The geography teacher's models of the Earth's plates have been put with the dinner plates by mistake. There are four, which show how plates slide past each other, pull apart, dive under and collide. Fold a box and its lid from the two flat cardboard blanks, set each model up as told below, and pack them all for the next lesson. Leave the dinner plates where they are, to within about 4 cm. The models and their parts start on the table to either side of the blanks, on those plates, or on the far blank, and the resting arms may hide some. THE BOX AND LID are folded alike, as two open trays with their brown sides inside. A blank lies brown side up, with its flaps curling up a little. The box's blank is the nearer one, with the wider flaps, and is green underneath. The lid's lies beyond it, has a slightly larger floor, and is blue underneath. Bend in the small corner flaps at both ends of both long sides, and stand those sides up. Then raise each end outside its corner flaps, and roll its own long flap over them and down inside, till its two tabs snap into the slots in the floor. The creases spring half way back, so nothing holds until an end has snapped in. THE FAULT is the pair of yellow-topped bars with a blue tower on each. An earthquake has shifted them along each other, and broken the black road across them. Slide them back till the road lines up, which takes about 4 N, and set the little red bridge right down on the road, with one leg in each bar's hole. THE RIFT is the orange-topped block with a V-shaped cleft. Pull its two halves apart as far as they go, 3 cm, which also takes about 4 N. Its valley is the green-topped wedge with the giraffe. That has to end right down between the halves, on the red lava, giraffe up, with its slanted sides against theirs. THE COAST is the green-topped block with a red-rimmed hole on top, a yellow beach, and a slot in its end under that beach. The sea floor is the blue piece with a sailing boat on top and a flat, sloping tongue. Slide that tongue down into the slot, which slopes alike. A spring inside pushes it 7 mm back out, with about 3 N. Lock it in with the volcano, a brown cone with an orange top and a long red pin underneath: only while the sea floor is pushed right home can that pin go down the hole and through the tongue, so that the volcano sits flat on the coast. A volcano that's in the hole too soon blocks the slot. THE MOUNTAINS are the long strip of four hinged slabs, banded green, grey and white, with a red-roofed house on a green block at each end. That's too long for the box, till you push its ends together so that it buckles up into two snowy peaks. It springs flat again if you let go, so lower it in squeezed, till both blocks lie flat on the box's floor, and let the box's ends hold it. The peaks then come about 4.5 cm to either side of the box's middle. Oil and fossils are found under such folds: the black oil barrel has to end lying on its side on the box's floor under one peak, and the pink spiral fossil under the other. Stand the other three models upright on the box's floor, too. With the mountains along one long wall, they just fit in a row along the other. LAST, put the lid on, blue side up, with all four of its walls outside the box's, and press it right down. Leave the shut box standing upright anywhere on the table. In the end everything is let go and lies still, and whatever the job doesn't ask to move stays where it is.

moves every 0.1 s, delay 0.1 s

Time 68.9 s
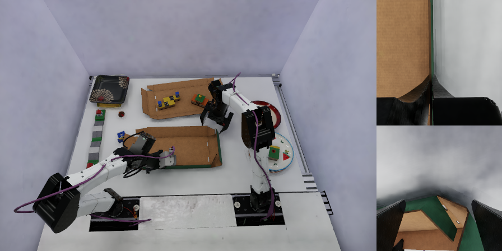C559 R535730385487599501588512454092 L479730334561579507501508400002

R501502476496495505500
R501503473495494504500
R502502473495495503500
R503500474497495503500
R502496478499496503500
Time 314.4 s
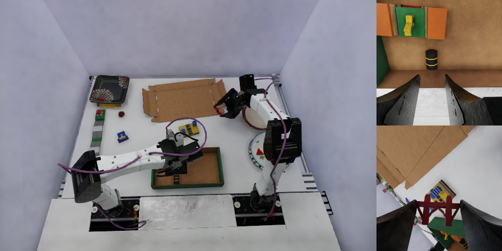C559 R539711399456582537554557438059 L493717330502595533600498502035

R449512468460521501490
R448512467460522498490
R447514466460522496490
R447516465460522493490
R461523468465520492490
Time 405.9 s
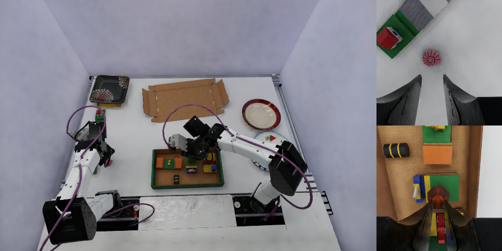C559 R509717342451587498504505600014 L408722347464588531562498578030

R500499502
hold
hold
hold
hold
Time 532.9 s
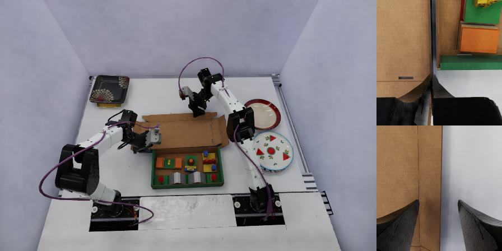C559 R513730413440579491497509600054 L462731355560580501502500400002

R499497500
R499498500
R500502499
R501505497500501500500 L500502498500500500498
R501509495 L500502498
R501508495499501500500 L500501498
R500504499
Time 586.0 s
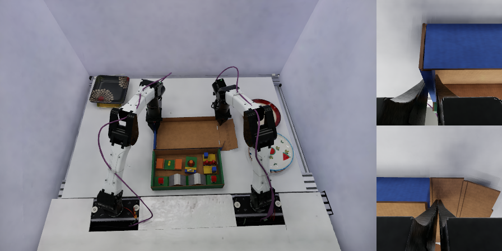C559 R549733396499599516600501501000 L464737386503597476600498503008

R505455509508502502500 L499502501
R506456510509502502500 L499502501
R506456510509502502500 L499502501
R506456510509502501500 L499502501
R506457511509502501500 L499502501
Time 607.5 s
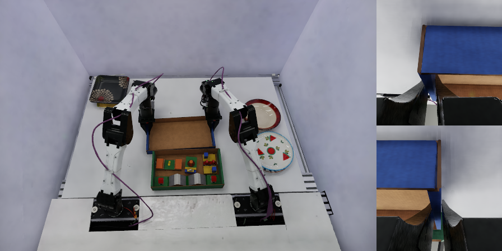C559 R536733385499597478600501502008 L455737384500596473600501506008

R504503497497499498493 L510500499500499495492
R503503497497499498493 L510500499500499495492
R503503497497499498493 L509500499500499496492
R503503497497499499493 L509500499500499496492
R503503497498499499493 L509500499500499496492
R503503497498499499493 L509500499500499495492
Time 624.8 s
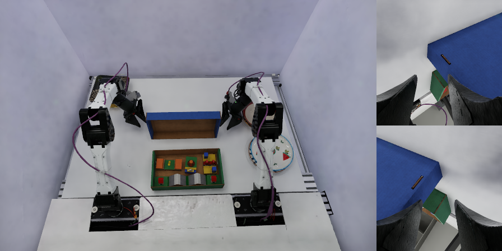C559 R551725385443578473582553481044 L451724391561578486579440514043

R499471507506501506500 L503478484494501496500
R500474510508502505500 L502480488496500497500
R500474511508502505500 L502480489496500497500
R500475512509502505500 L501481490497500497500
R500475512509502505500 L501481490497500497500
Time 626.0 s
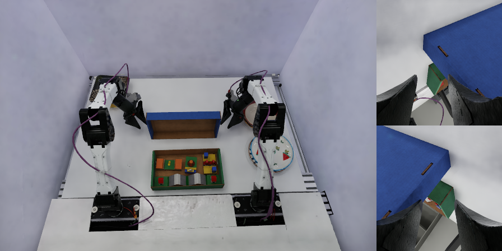C559 R551719385439575475579558481044 L451723389563576482578439516043

R499494501 L500483493
R499495500 L500484495
R499495500 L500485496
R499495501 L500485496
R499495500 L500485496
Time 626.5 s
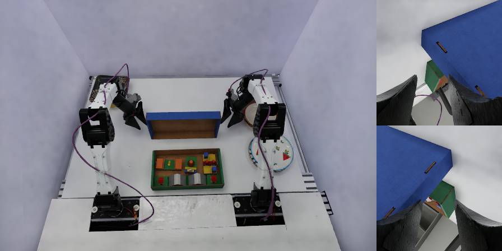C559 R551719386439575475579558481044 L451722387563575480577439518043

R499495501 L500485496
R499495501 L500485497
R499495501 L500485497
R499495501 L500486497
R499495500 L499488497
R499495501 L499488497
R499495500 L499489497
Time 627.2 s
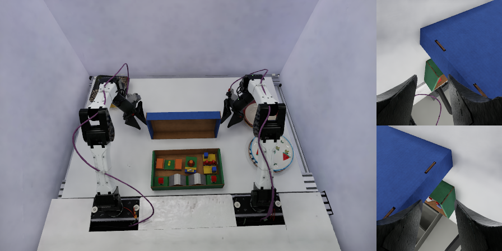C559 R551718386439575476579558481044 L451721387564574480577439518043

R500496501 L500489497
R500496501 L500489497
R500496500 L500489497
R496496500502500500460 L502489498500500499460
R493496500502500500460 L505489498500501499460
R491496500502500500469 L508489499500501499470
R489497500 L510490499
R487499499 L510491498
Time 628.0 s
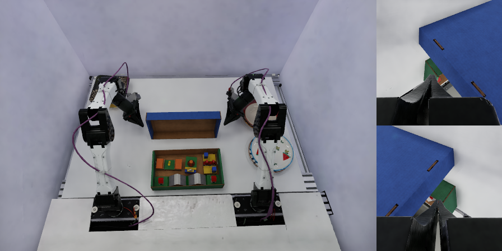C559 R551717386439575477579559482000 L452720388564574481577438517000

R485500499 L513492498
R484501498500501500500 L514492498
R485501498 L515492499
R484501498 L516492500
R482501499 L517491501
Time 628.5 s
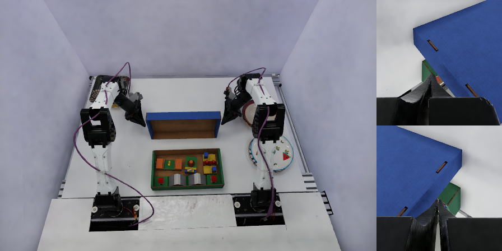C559 R547716386438575477579559482000 L455720387564574479577438517000

R481501499 L519491502
R480500499 L520490503
R480500500 L520490503
R480499501 L520490504
R480491495505501501500 L520483498506500499500
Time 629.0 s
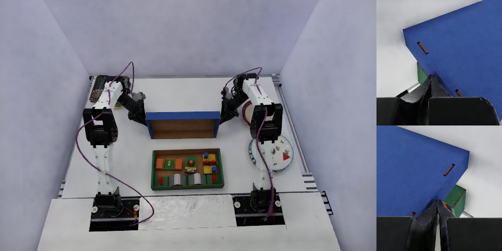C559 R544716385439576477579558480000 L458719387563574479577439518000

R481484490510500501500 L519476492511500499500
R481477485515499502500 L519469486515500498500
R481473485517499503500 L519465483517500497500
R481477485520499504500 L519469484520500497500
R481485485520499504500 L520477484520500496500
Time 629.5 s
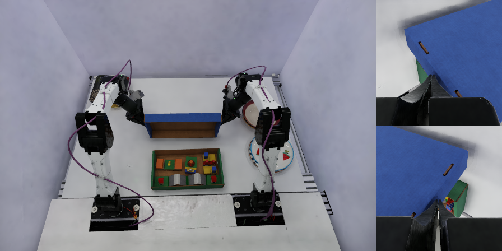C559 R544708380440579487580558488000 L458711383561578489579439510000

R481492482522498504500 L520485481521501497500
R481494483524498504500 L519488482524501496500
R480494484527498504500 L519489482527501496500
R480493486529498505500 L519487483529501495500
R480492488530498505500 L519487486530501495500
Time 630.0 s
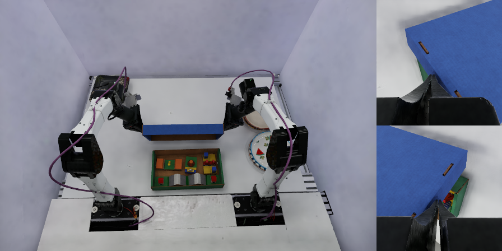C559 R544704367442581509581558506000 L458705369559580512581441493000

R481493489530498506500 L520487488530501495500
R481495490530498506500 L519490489529502495500
R480497490529497507500 L519492489529502494500
R480499491530497507500 L519496488530503494500
R480500492530497507500 L519498488530503494500
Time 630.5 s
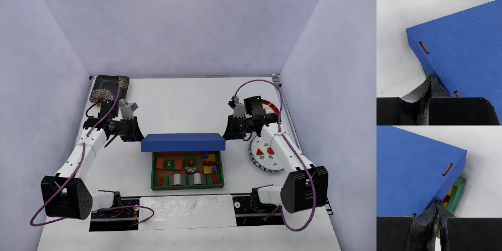C559 R544704356442574534582552525000 L458704359557573538582449475000

R480500493529497507500 L519497490529504493500
R480498497527497508500 L519494495527504493500
R480495501524496508500 L519492499523504493500
R480493507517497508500 L519490504517504493500
R480492507515496508500 L519490504514504493500
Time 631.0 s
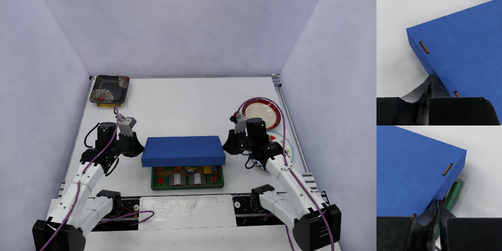C559 R544708349443564551582543538000 L458706351555563555583459463000

R479492506514496509500 L518490503513505492500
R480494502514495509500 L518492499513505492500
R480492500514495509500 L518491498513506492500
R480489501514495509500 L519490498513506493500
R480490501514495508500 L519491498513506493500
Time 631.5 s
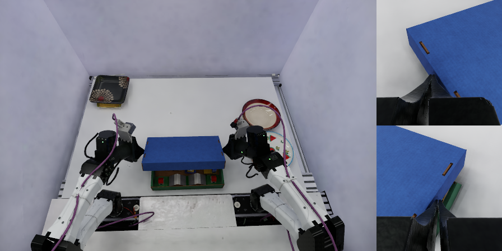C559 R544709347443558558582537543000 L458707349555555562583464458000

R480490503511495508500 L518491500510506493500
R480489506509495509500 L518489503508506492500
R479488508507495509500 L518487506506505492500
R480489508506495509500 L518488506505506492500
R479489507505495509500 L518489505504506493500
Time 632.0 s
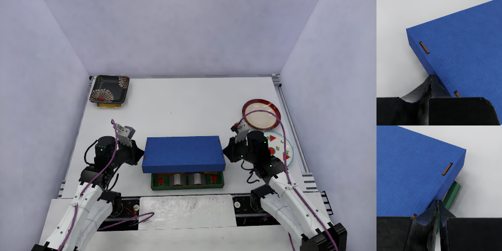C559 R544709346443555561582535545000 L459707348555551566584467456000

R480490507505495509500 L518490504504506493500
R480490506505495509500 L518490504504506493500
R480490506505495509500 L518490504504506493500
R480490506505495509500 L519490504504506492500
R480489506505495509500 L518490504503506492500
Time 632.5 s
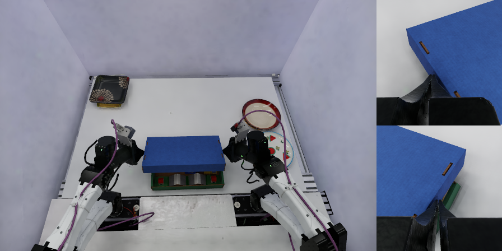C559 R544710346443555561582535545000 L459707348555551566584467456000

R480489506505495509500 L518490504503506492500
R480493503498495508500 L519494500497506492500
R480496500492495508500 L519498497491506492500
R480499497486495508500 L519501494484506491500
R481498496483495509500 L520501491481506491500
R481497494481495509500 L520497490480505490500
R482499491479495509500 L521496489480505488500
R482502488478495509500 L521496488480505488500
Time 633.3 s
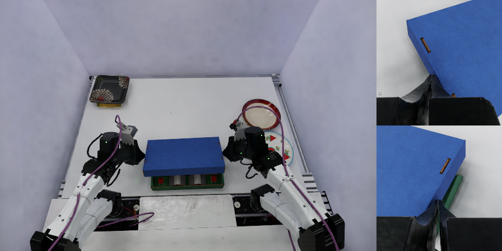C559 R544713344445567550584542535000 L459713345553566553585459466000

R482503488477495509500 L521497488479505487500
R482501488482496510500 L521495488483505487500
R481497489486496510500 L521492489487505488500
R481494489492496510500 L521489489493505488500
R481492489495496510500 L521488489496505488500
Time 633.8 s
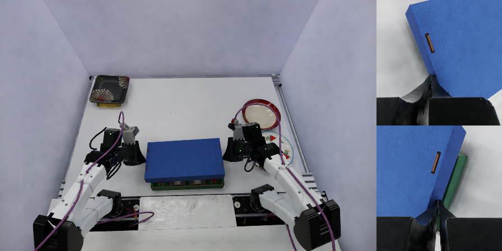C559 R545716340446576536584548525000 L459717342554575539584452476000

R482492489497496510500 L521489488497505488500
R481492489498495510500 L521490487498505489500
R481493489499495510500 L521493486499505490500
R481495489498495510500 L520495486498505490500
R480496489499495510500 L520497486498505490500
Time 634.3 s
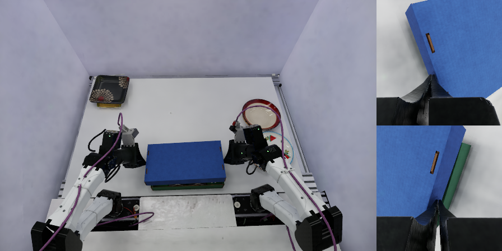C559 R545714335446577534584549524000 L460716338555574539583450476000

R480497490499496510500 L519497488498504490500
R480498493499496510500 L519497491498504490500
R480498495499496509500 L519496491498504490500
R480498494498496509500 L520496490498504490500
R480499494498496509500 L520496490498505491500
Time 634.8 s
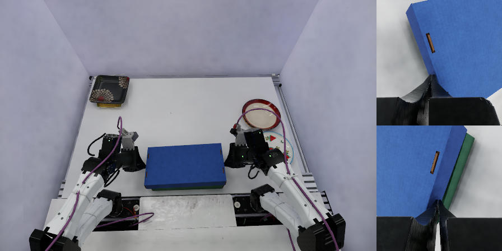C559 R545714333445576535584549525000 L460716335555573540583450477000

R480499495498496510500 L520496491497505491500
R480499497498496510500 L520496493497505490500
R480498498498496510500 L519496495497505490500
R480498499498496510500 L519495495497505490500
R480498499498496510500 L519495495497505490500
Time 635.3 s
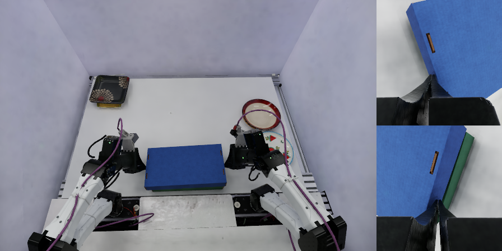C559 R546714331446576535584549525000 L460717334555574540584451476000

R480498499498496509500 L519495495497505490500
R480498499498496509500 L519495495497505490500
R480498499498496509500 L519495495497505490500
R480498499498496510500 L519495495497505490500
R480498499498496510500 L519495495497505490500
R477499499498496510500 L517498495497505490500
R475499499498496510500 L515501496497505490500
R474500500498496510500 L514503496497505490500
R473499502498496510500 L513503497498505490500
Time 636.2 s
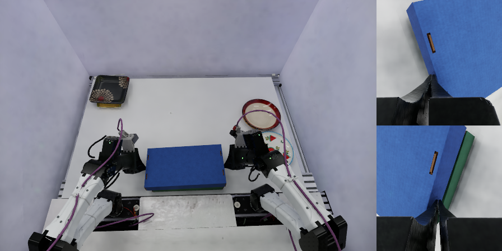C559 R545715331446577534584549524000 L459718334554574539584451477000

R478499504499496510500 L518500498499506489500
R483500505499497509500 L522497499499507489500
R487499506500497509500 L527494500500507489500
R490500506500497509500 L530492501501507489500
R492501505500496509500 L531491502501506488500
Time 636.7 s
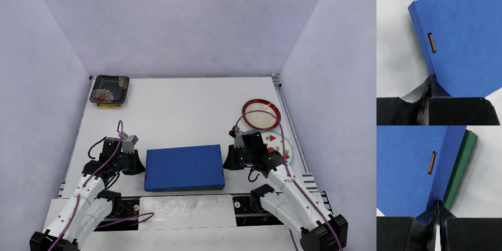C559 R545715331446577535584549523000 L460720333554575538584451477000

R491500503499494510500 L530492503501504489500
R488500501499493510500 L528493505500503489500
R487501500499493511500 L526494505500503490500
R485503501500493510500 L524494506501503490500
R484504503500493510500 L524494506502503490500
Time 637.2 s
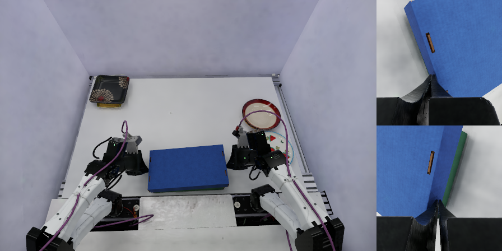C559 R548716331447577534585549522000 L463720332555575536583450477000

R483505504501494510500 L522494506502503490500
R482505504501494511500 L521494507502503489500
R481507505501495511500 L521495507502503489500
R481508505501495511500 L520495507503503490500
R480508506501495511500 L520496507503503490500
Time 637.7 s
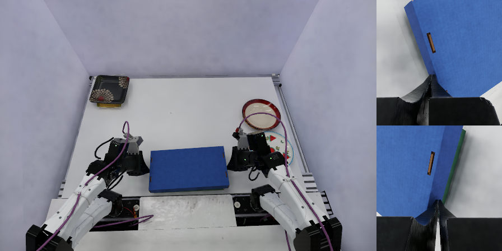C559 R549720330447578533585549522000 L463722332555575536583449478000

R480508506501495511500 L519495508503504490500
R479506506501495511500 L519495508503504490500
R479505507502495511500 L519495508503504490500
R478504507502495511500 L518496509503504490500
R478504507502495511500 L518496509503504490500
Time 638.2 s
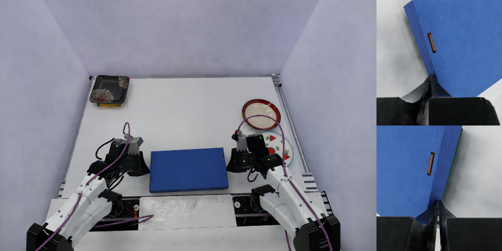C559 R549724330447578533585549522000 L463723332555575536583449478000

R478501507503495511500 L518494509504504489500
R478499507503495511500 L518492508504504489500
R479497506502495511500 L518491507504504489500
R479496505502495511500 L518491507503504490500
R479496505502495511500 L518491507503505490500
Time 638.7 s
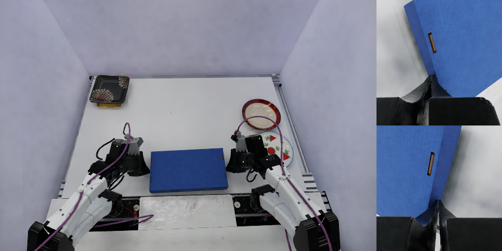C559 R549726331447578533585549522000 L463724332555575536583449479000

R479496505502495511500 L518492507503505490500
R479496505502495511500 L519491507504505490500
R479495505502495511500 L519490507504504490500
R479495504502495511500 L519490507504504490500
R488496505502495511500 L510491506504504490500
R496496505502495511500 L501491506503504490500
R504496505502495511500 L493492505503505490500
R511498504501494508500 L486495503503505493500
R512494502501494504500 L487491499502505497500
R510487501500494501500 L490484496501506499500
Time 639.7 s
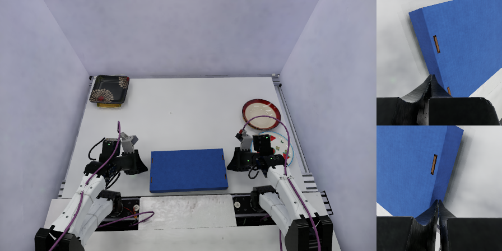C559 R552724332439572534580556522000 L459722334561570537579442479000

R503475502501495500500 L498473498501506500500
R498468503502496500500 L502465501501504501500
R489476503500499497500 L509475502500501505500
R482487502499502494500 L514487501498498508500
R481498502497504493500 L514499501496496509500
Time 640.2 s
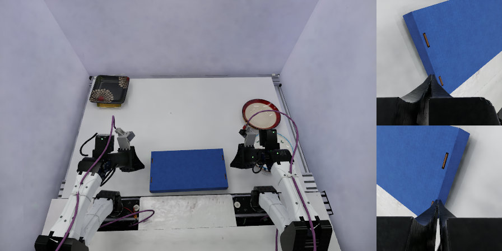C559 R551714332438572531578556528000 L460712333563569536578443472000

R486503508498508492500 L509503506496492509500
R491503516500512492500 L504503513498489509500
R491502520502511493500 L504501516500489508500
R491500522504510494500 L505501516501491508500
R492500523504510495500 L505500518502491507500
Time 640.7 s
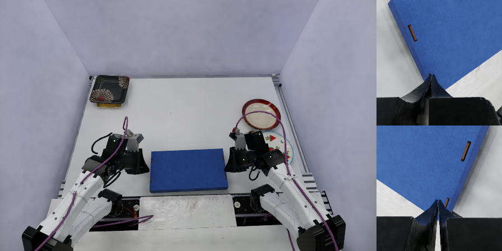C559 R545715327444578527583551524000 L465714330556577531583449476000

R491499523505509495500 L506499519504492506500
R490499522505508495500 L508498519504492505500
R490499521505507496500 L507497519505493504500
R493498521506507498500 L505496519505494502500
R495498521506506499500 L504495519506494501500
